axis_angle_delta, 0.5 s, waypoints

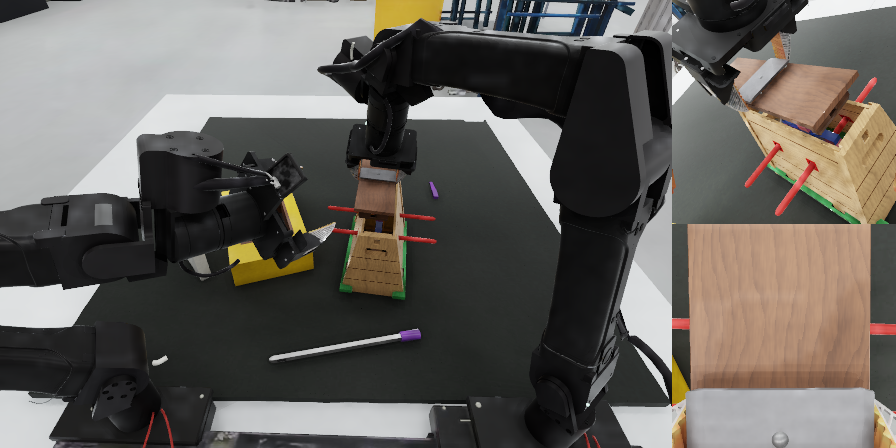R 343 -59 210, 37 0 -93, -11 -99 -5, 64. L 189 47 267, 69 -68 -26, -70 -53 -48, 90. Camera -208 -4 563, 76 3 -65, 4 -100 0

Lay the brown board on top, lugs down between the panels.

right position: 0.0 -1.0 -1.4; rotation: -0.96 -0.18 -0.21 2.8; gripper: 2.3
left position: 0.0 -0.1 -0.1; rotation: -0.17 0.96 -0.22 0.8; gripper: 9.0
